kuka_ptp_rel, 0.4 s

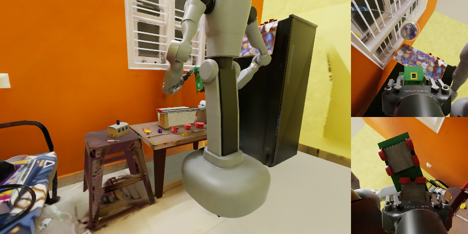R joints -72 51 -24 75 66 11 -70, 179 -1 371, 12 98 18, 66 6 -75, 60. L joints 87 -61 -11 -84 -57 -10 79, 247 22 488, 20 -90 39, -87 3 50, 48. Camera -814 885 450, 81 -53 -25, -54 -84 1

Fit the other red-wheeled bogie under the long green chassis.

R: PTP_REL {A1 0.68, A2 -0.73, A3 -1.64, A4 0.40, A5 6.40, A6 -13.91, A7 0.31}
R: GRIP(19.2)
L: GRIP(3.3)
